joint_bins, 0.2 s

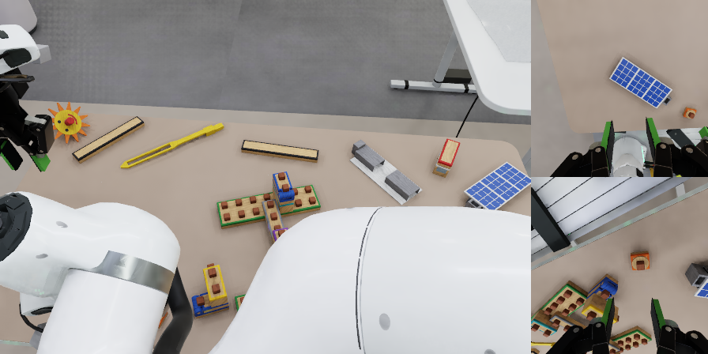R joints 63 20 11 -98 -21 114 -72, 254 182 111, 23 -11 -97, 41 91 0, 48. L joints 8 -31 -9 -131 -5 102 2, 396 383 264, 0 0 -100, 1 -100 0, 42. Camera 7 -29 738, 63 5 -77, 8 -100 0

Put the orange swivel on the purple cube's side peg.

129 133 130 127 124 135 125 140 128 128 128 128 128 128 128 123
